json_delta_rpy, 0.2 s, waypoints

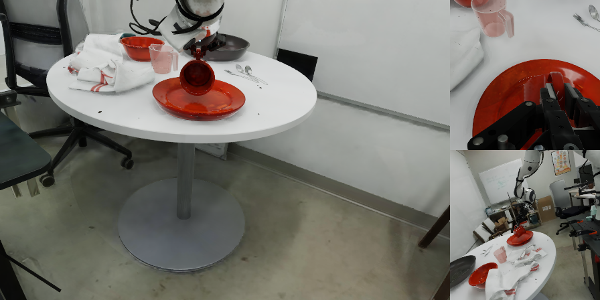R 619 -211 148, 57 54 -62, 69 -72 1, 13. Camera 27 -766 361, 69 50 -53, 64 -76 10

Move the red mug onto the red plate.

{"arm": {"position": {"x": 11.0, "y": -4.4, "z": -6.5}, "rotation": {"roll": 3.3, "pitch": -1.9, "yaw": 0.3}, "grip": 0.00}}
